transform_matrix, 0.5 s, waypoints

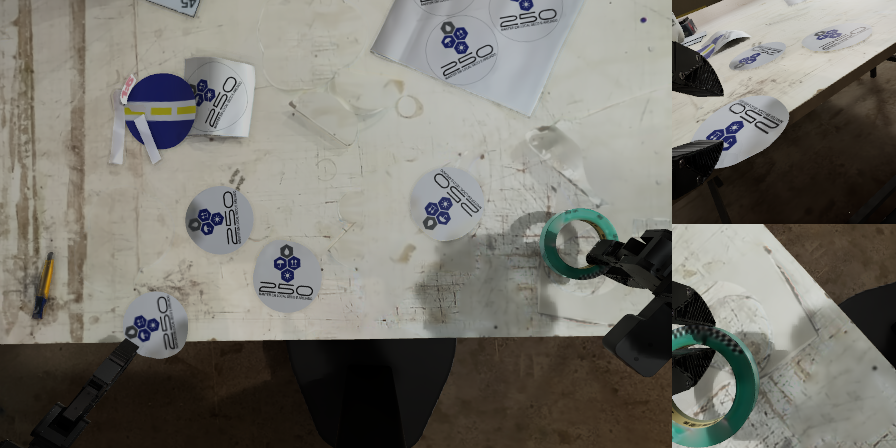R 261 -346 65, 0 0 -100, 64 76 0, 19. L 112 404 49, 70 -36 -62, -42 50 -76, 40. Camera 298 8 705, 3 7 -100, 0 -100 -7
right matrix: -0.765 0.644 -0.004 0.261 0.644 0.765 -0.002 -0.346 0.002 -0.004 -1.000 0.065; gripper: 0.019
left matrix: -0.583 -0.419 0.696 0.112 -0.787 0.504 -0.356 0.404 -0.202 -0.756 -0.623 0.049; gripper: 0.040

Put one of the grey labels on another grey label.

right matrix: -0.764 0.645 -0.006 0.261 0.645 0.764 -0.003 -0.346 0.002 -0.006 -1.000 0.065; gripper: 0.000
left matrix: -0.437 -0.449 0.779 0.078 -0.899 0.216 -0.380 0.413 0.002 -0.867 -0.498 0.038; gripper: 0.032
